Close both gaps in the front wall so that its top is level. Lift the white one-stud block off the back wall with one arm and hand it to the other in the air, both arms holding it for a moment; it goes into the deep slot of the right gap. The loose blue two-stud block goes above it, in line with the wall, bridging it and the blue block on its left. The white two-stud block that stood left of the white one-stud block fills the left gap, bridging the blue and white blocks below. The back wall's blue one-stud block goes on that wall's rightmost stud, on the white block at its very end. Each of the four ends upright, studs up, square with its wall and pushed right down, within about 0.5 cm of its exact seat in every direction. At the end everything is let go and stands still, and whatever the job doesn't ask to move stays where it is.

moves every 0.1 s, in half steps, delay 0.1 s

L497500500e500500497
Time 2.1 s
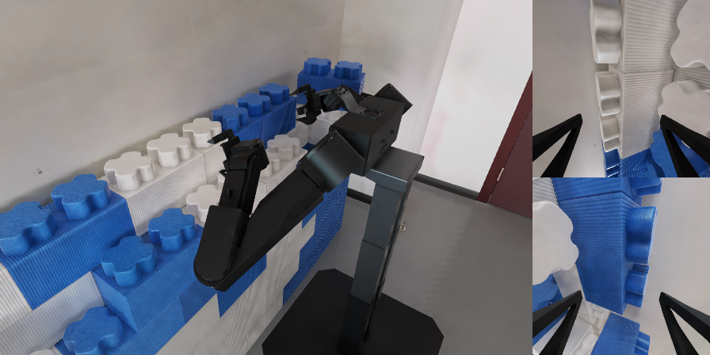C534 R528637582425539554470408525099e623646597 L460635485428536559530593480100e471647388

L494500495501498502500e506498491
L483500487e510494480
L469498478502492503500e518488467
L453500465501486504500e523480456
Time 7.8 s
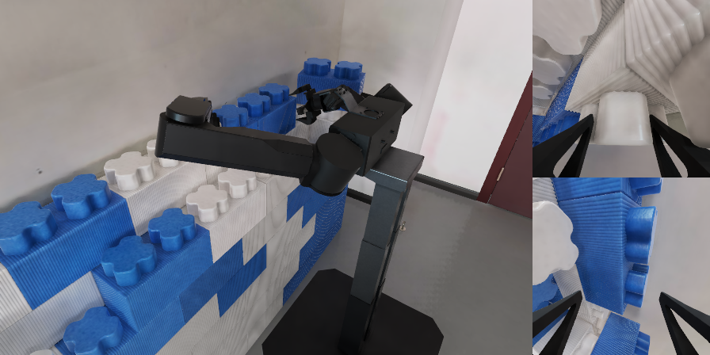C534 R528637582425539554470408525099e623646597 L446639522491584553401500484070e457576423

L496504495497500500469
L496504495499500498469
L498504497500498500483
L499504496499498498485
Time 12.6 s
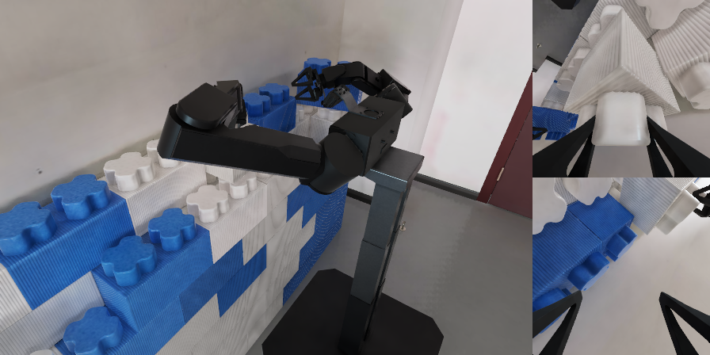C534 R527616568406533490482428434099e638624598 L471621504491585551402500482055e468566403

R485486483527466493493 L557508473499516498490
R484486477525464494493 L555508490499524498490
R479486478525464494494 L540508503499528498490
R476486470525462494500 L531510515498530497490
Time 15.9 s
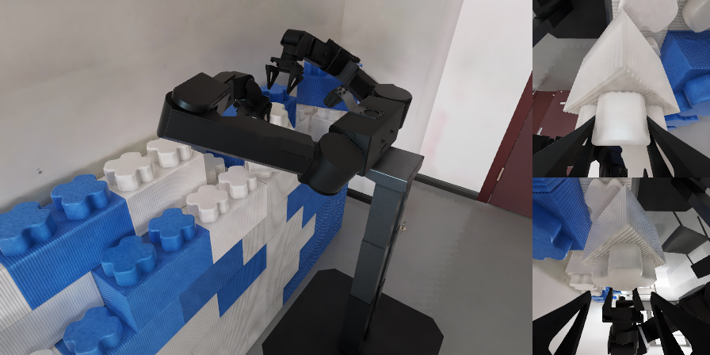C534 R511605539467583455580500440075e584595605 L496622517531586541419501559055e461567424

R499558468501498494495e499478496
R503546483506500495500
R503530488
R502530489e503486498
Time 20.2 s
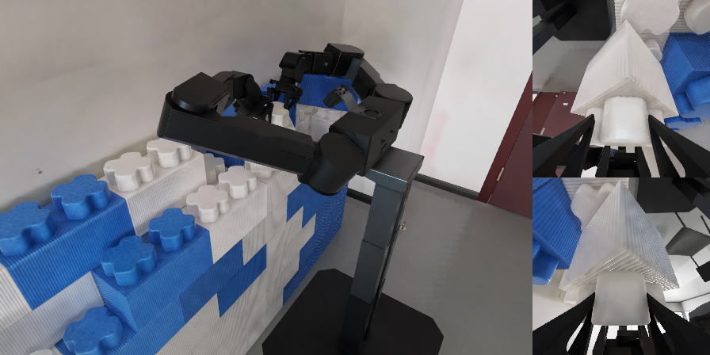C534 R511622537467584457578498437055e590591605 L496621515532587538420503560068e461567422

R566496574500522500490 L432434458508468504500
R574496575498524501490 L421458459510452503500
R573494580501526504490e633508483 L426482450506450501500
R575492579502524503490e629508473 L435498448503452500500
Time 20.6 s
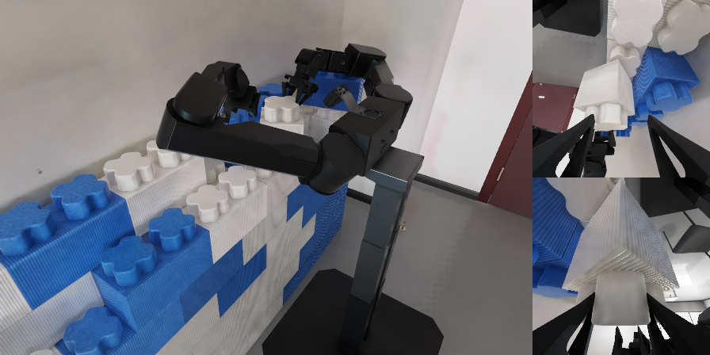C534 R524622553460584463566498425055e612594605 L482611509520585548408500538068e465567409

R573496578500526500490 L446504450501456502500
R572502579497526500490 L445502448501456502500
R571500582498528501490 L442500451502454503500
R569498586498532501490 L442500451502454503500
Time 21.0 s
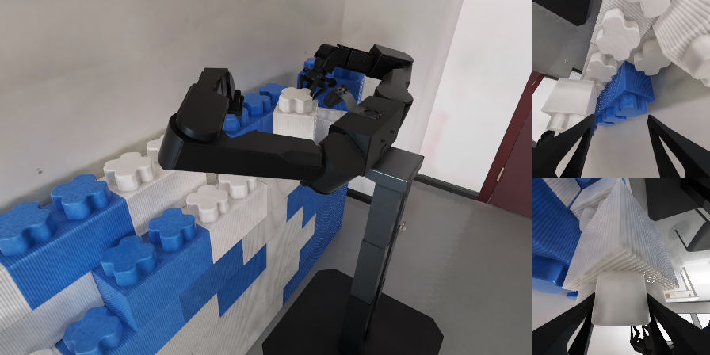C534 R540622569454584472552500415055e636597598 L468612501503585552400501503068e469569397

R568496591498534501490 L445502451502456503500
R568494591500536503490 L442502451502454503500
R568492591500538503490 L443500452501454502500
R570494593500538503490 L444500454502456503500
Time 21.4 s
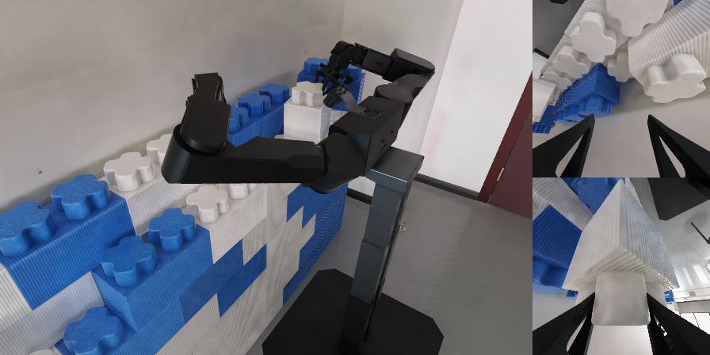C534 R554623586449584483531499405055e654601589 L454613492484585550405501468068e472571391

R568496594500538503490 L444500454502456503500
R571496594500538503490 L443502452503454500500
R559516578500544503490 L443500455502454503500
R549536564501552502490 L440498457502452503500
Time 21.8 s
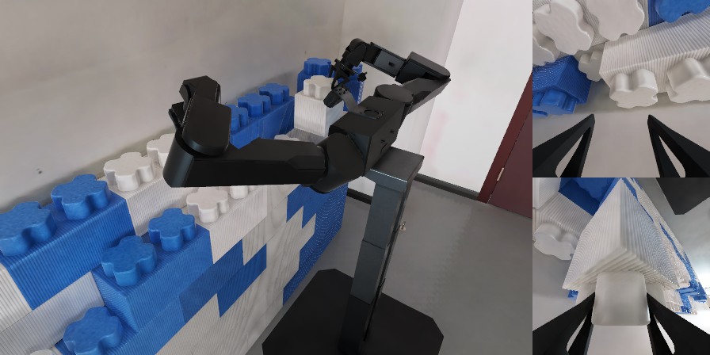C534 R568623603446584497505500400055e664603579 L442614484467585541422500438068e473571389

R532566524499548498490e536484457 L444500464504454502500
R513586493498544497490e524474465 L445502468502454503500
R503594470497538492490 L449508478500454500500
R493588463499538498490 L455516486499454498500
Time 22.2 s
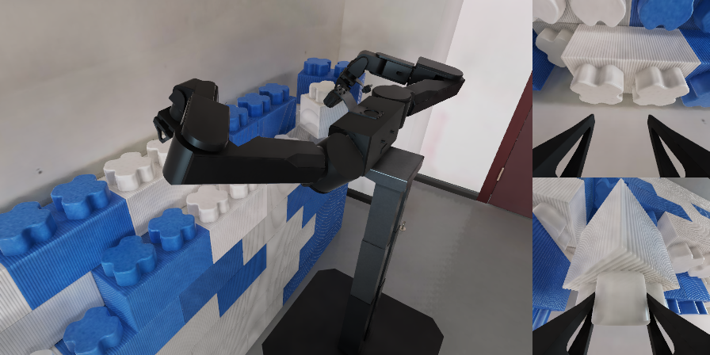C534 R574635612447583520464500407055e671602572 L430615476453583529449501414068e472570391

R494590465496538495490 L459524490499454498500
R491578464495536494490 L465524496499454498500
R482556476498536497490 L468520503500454500500
R471548477498532497490 L470522507502456499500
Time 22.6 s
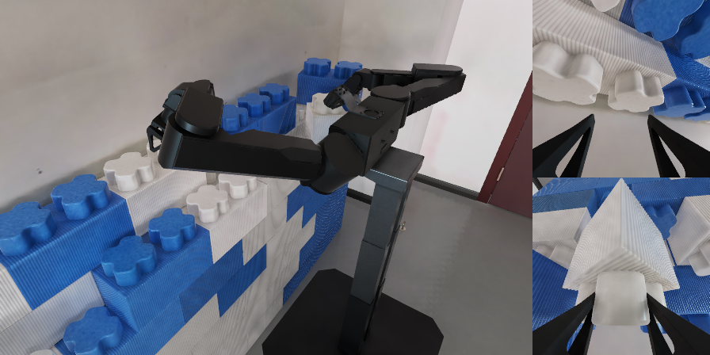C534 R576649611459583538432500427055e668600574 L422620473446584509483500401068e467569402

R468538479496532498490 L473522507502462499505
R470534482495534496490 L474520504502464499505
R469526491499536498490 L472498503501472504500
R465522493497534500490 L462474495501478512500
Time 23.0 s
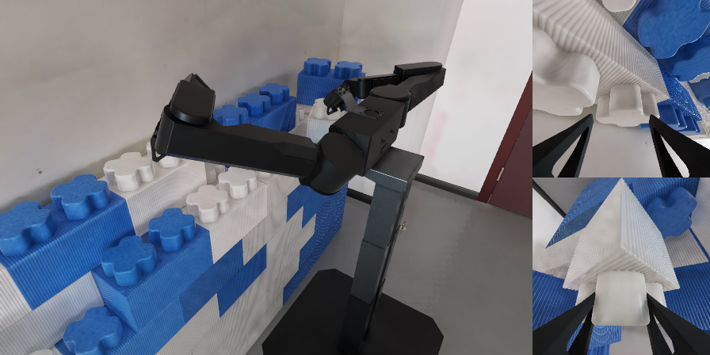C534 R574657612475584549411500455055e656600587 L419627474448585494509499400072e463569413

R467510499500530500490 L485482493506486501500
R465498510505528504490 L488488494
R473498517504522502490 L498490497e519468506
R480488527506522501490e460474517 L499488498e523462508
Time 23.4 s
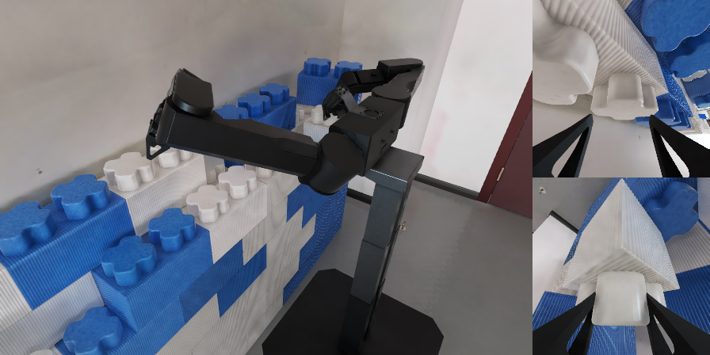C534 R571661609486585551403499475055e642600596 L416627474448585492516501401072e464566416

R486494522504512499490 L490476493497498507500
R493504510 L493484497
R492502503 L500492500
R491502501 L498492501
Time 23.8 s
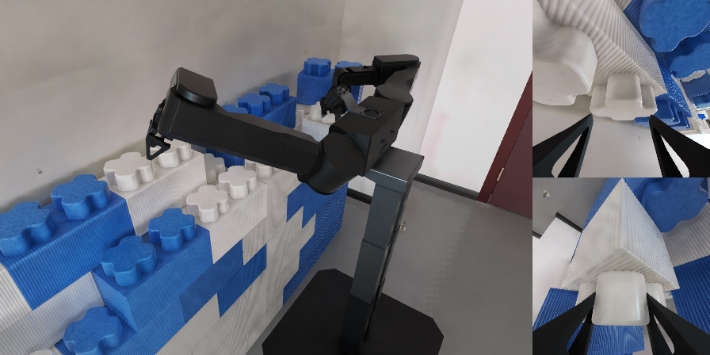C534 R570660612490584554401499483055e639597597 L416626473448585491516500401072e465562417

R493502500 L500494500
R493502500
R494502499
R497502502
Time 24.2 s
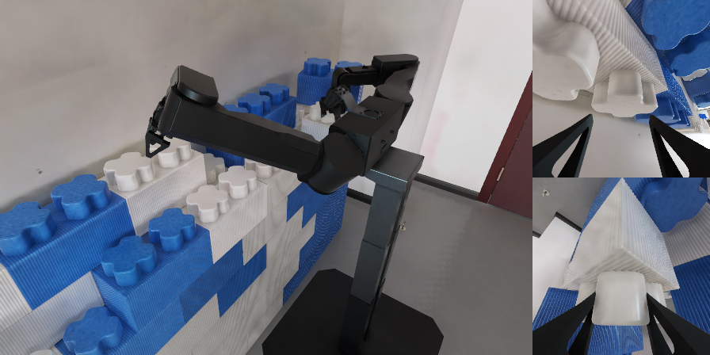C534 R569660612489583554402499483055e638597598 L415624474447584492516501401072e466561417

hold
hold
hold
hold
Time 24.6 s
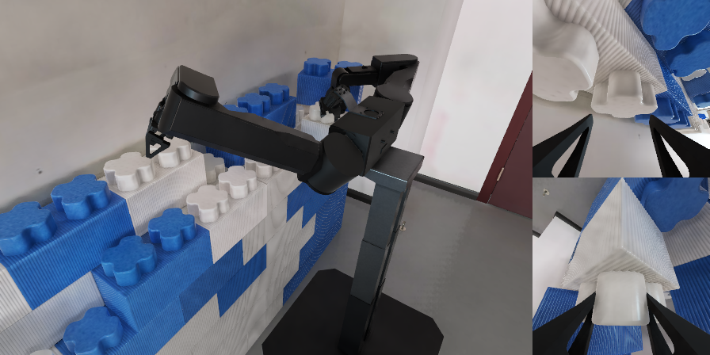C534 R569660612490584554402499482055e637597598 L416625474447584492516500401072e466561417

R506514501511500495490
R511526505521500488490
R509552499512500486490
R502562499507502493490
R512558506
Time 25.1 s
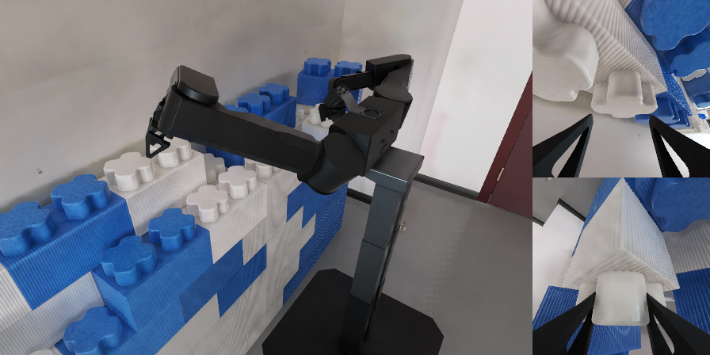C534 R569666613494577563402506483055e633598600 L416625474447584492516500401072e466561417

R518550514
R515542511e498500501
R512542503e491500504
R511520505
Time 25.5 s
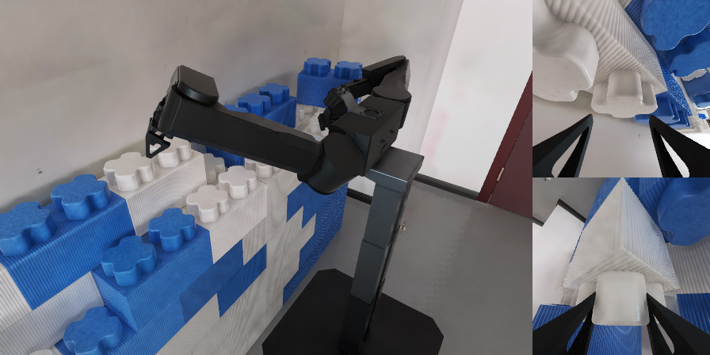C534 R571677614495577563402508483055e629600602 L416625474447584492516500401072e466561417

R494508499500500503490
R490510490497500502490
R494512499494500505490
R502512506492500506490
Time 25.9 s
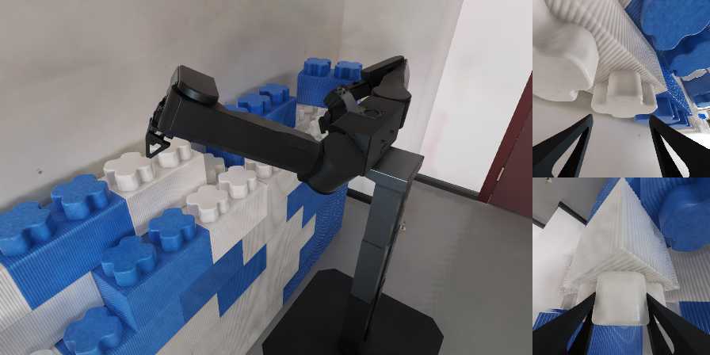C534 R571680613495578562402507483055e628600602 L416625474447584492516500401072e466561417

R510508510495502506490
R514504505
R516504505497502502490
R516506508495502504490
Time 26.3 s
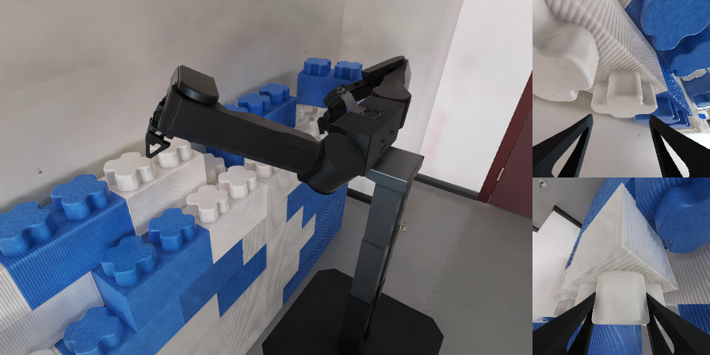C534 R570682615491580559402504481055e629600602 L416625474447584492516500401072e466561417

R519508509494504505490
R517508507494504505490
R514502505
R511498505
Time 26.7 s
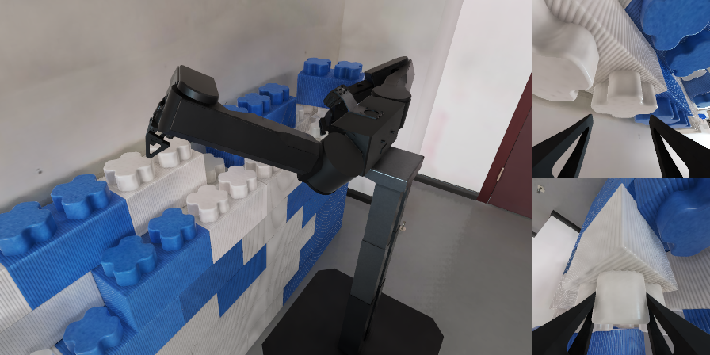C534 R571684615490582556402501481055e632600601 L416625474447584492516500401072e466561417

R508496504
R508494504
R508494504
R508494504
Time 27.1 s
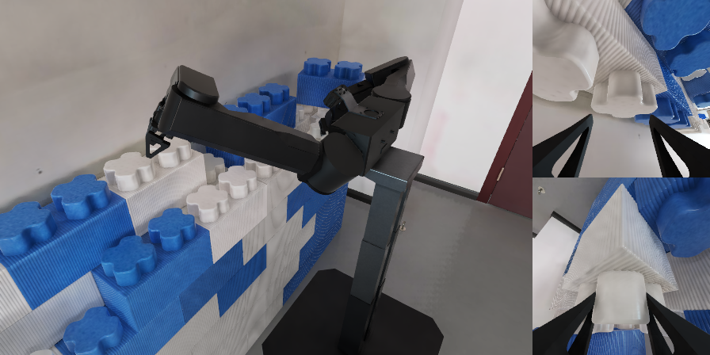C534 R572685615490583555402501481055e632600601 L416625474447584492516500401072e466561417

R505494504
R501496502
hold
hold
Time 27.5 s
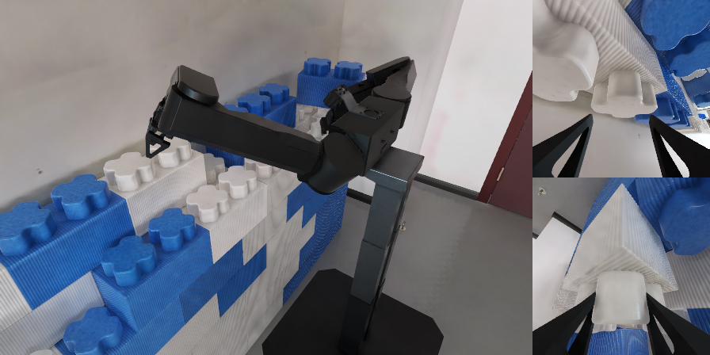C534 R573684616490582556402501482055e633600600 L416625474447584492516500401072e466561417

hold
R489514508
R477530516497500500490
R478544524496498498490
R471550521498496497490
R475552520496498495490
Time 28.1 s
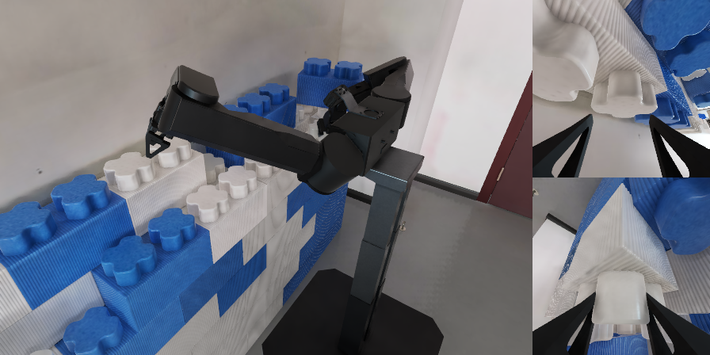C534 R569689620488583555402497482055e630601602 L416625474447584492516500401072e466561417

R473554517495498496490e456530517
R483558515e463536514
R487564507
R487560507
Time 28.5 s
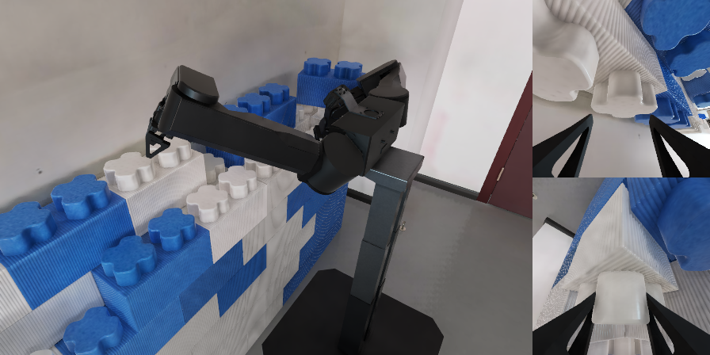C534 R566699622489585552402498482055e623606604 L416625474447584492516500401072e466561417

R491556504
R496544501
R499540498
R497536500
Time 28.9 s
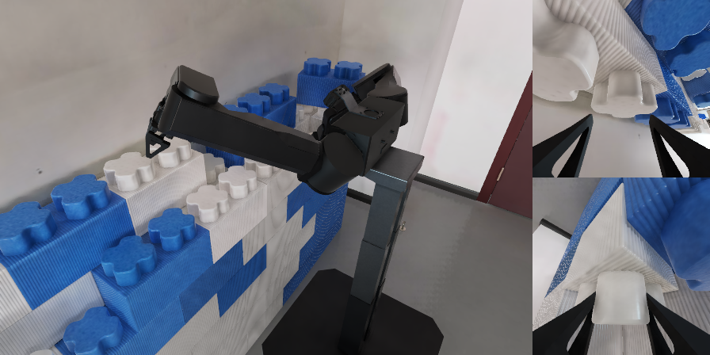C534 R565707623488584553402497482055e619610606 L416625474447584492516500401072e466561417

R499536498
R499528498e488524501
R499526498e491522501
R497524500
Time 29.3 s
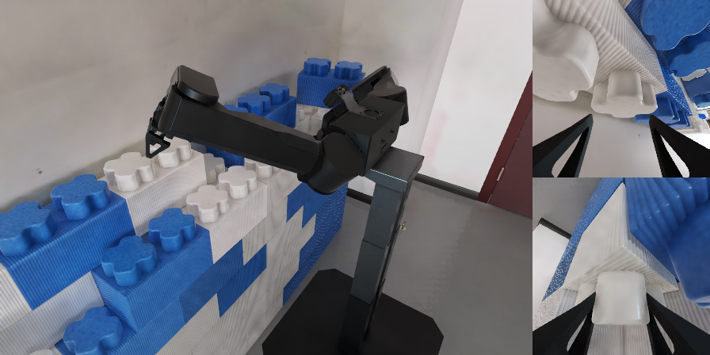C534 R565712623488584553402498482055e617612606 L416625474447584492516500401072e466561417

R497524500
R497524500
R499524498
R499518498
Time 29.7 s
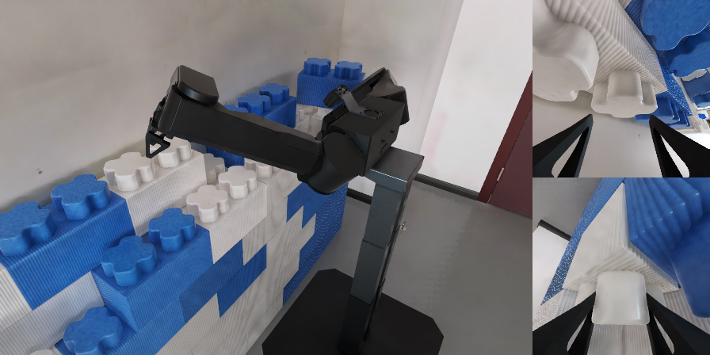C534 R565714623488584552402497482055e616614606 L416625474447584492516500401072e466561417

R499514498
R499514498
R498514497
R500512497
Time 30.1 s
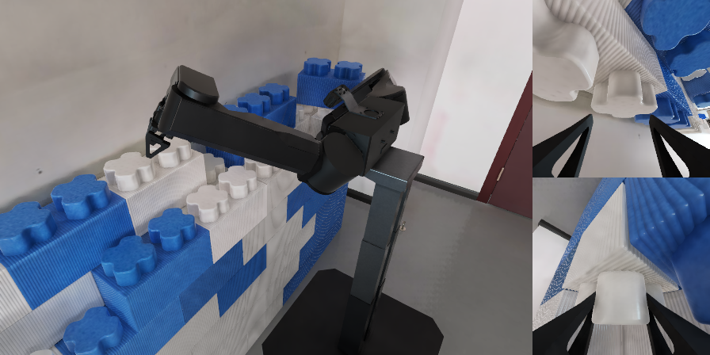C534 R565715624488584553402498482055e615615606 L416625474447584492516500401072e466561417

R500512497
R500512497
R500512497
R500512497499500498514
R500512497499500498514
R500512497499500498511
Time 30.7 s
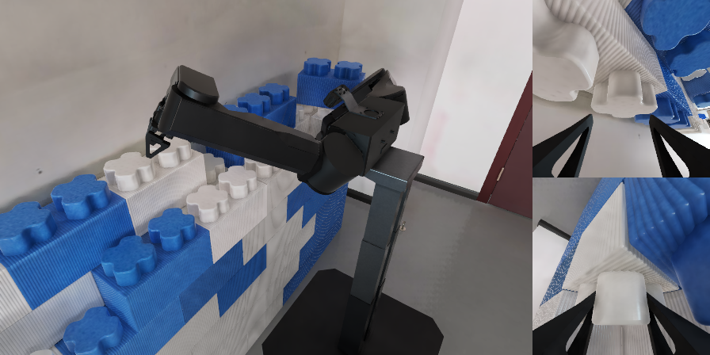C534 R565715624489584553402498482061e615615606 L416625474447584492516500401072e466561417

R495506494
R495504494
R495504494
R494502495
R496486491
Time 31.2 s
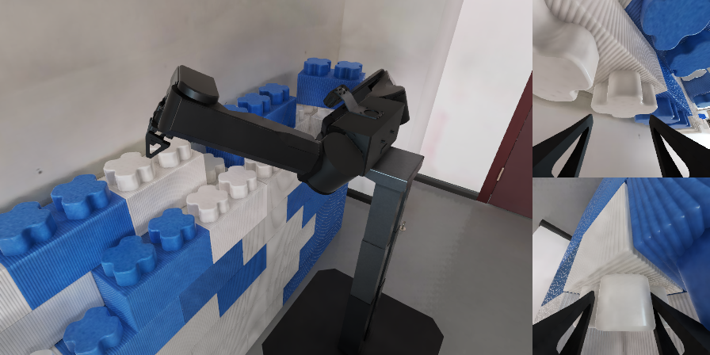C534 R565716624489584553402498482067e615615606 L416625474447584492516500401072e466561417

R496468488
R497436485
R495410486
R502390496502500506500
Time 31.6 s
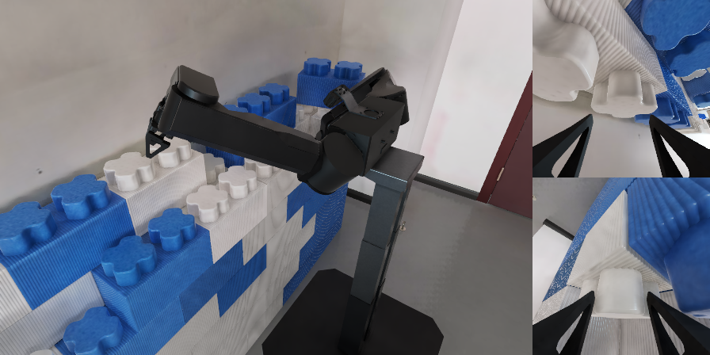C534 R565710621491585552402501481067e616613606 L416625474447584492516500401072e466561417

R508386494498500504500
R506376498499498506500
R506370505499496506500
R510368507499496506500
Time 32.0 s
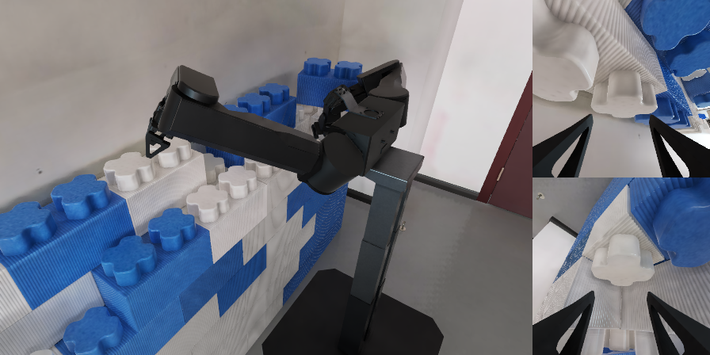C534 R566690620492586550402503479067e627604603 L416625474447584492516500401072e466561417

R507368507500496507500
R511372505503496508500
R517378503502496506500
R521386502501494504500
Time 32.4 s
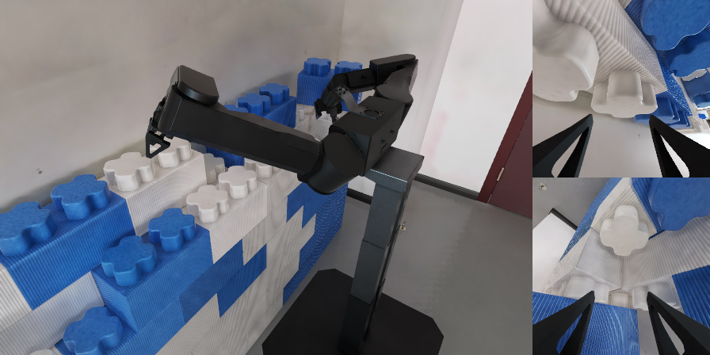C534 R567663623489586549403502475067e637596598 L416625474447584492516500401072e466561417

R521388502501494504500
R523394501501496504500
R521396505501496504500
R520398510501496504500e536524481
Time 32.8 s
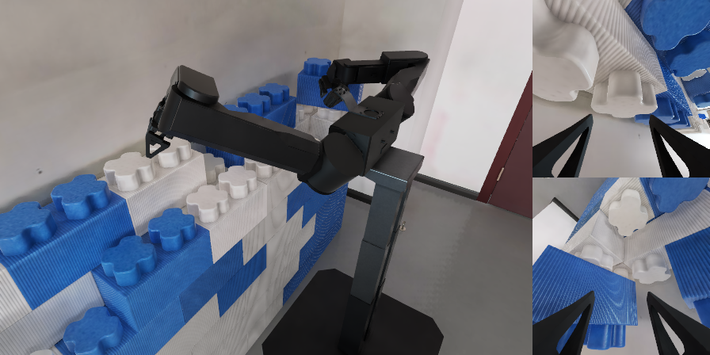C534 R570638623486586550405503469067e646593593 L416625474447584492516500401072e466561417

R522394524502498506500e532508479
R519408550499500508500
R516398577501500509500
R513438604498504504500
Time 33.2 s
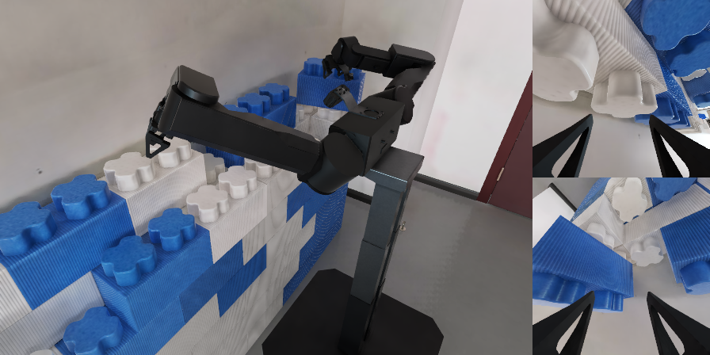C534 R571618629481584550408502462067e650592590 L416625474447584492516500401072e466561417

R506470617
R503490624497506502506
R503500626497504502506e462486520
R506496617497506502505e459492522
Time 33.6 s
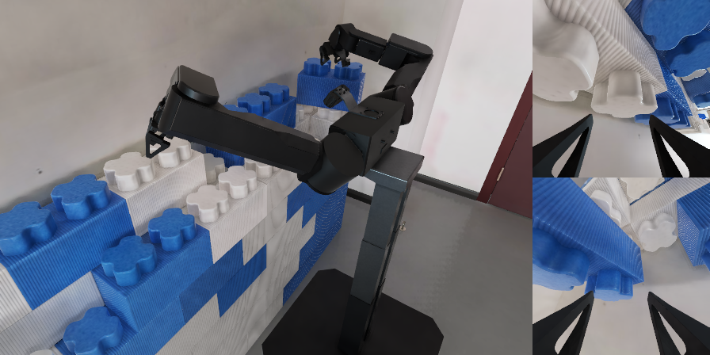C534 R570613650480585549409502459070e646586591 L416625474447584492516500401072e466561417

R507498606498506504500
R505492575499504506500
R507490554498506504500
R507496527
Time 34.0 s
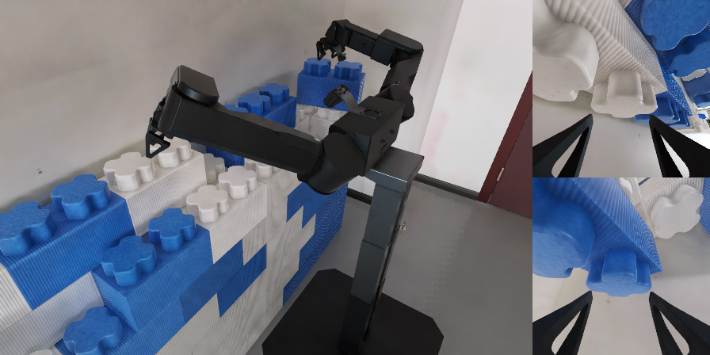C534 R569613667480585548409502459072e638584594 L416624474447584492516500401072e466561417

R507496513e501512504
R504496502e507514503
R506502501
R511502502
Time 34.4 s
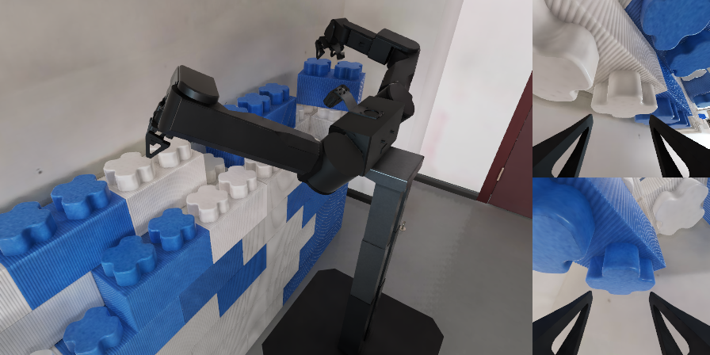C534 R569612670480585549409502459072e636584596 L416624474447584492516500401072e466561417

R511500502
R507498500
R506498501
R506500501
R506502501
R506502501
R503502500
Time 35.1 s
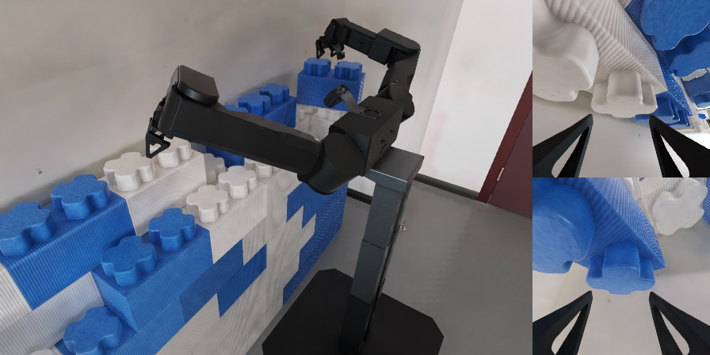C534 R569612670480585548409501460072e636584595 L416624474447584492516500401072e466561417

hold
hold
R496526505501504502500
R491552509501506502500
R494572505
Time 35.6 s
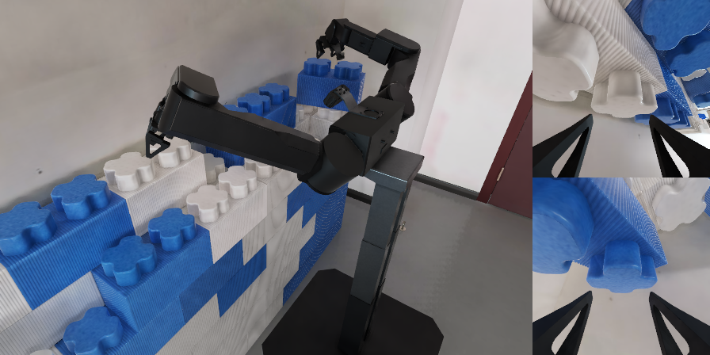C534 R569613671478584550407499462072e636584596 L416624474447584492516500401072e466561417

R492572503498500494500
R492562503
R493560500496498495500e493522510
R496540498496498495500e496520508
